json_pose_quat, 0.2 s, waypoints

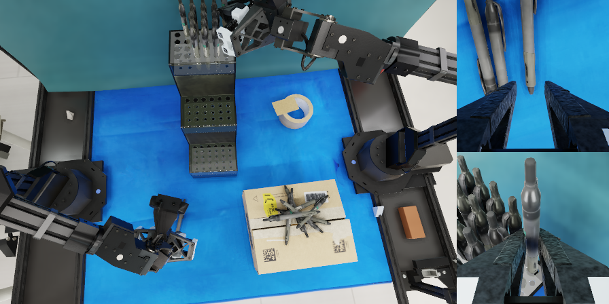R 249 -20 404, 70 62 -34, 66 -75 0, 8. L -156 172 57, 15 -6 -99, -32 -95 1, 22. Camera -146 18 779, 29 -3 -96, -11 -99 0
{"right": {"position": [0.249, -0.020, 0.404], "rotation": [0.203, -0.766, -0.292, -0.536], "gripper": 0.008}, "left": {"position": [-0.156, 0.172, 0.057], "rotation": [0.017, 0.983, -0.162, 0.080], "gripper": 0.022}}

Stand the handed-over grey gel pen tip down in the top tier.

{"right": {"position": [0.248, -0.021, 0.405], "rotation": [0.205, -0.766, -0.290, -0.537], "gripper": 0.000}, "left": {"position": [-0.154, 0.171, 0.057], "rotation": [0.015, 0.984, -0.160, 0.079], "gripper": 0.023}}
